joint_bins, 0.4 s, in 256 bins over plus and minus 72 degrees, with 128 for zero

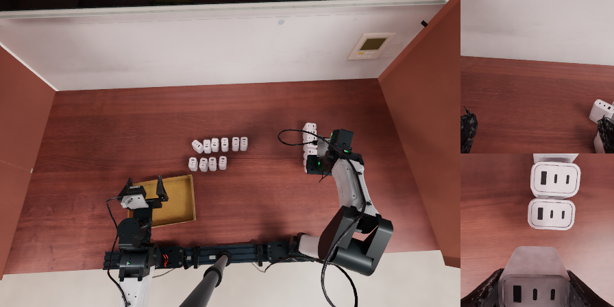R joints -21 88 56 -44 -4 -14, 293 -350 96, 24 -2 -97, -11 -99 -1, 43. L joints -2 0 1 -7 -5 -2, 243 253 187, 99 5 -10, 5 -100 2, 93. Camera 49 -18 915, 36 -2 -93, -5 -100 0

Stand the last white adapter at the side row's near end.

129 129 126 130 128 128 82 128 128 128 128 128 128 255
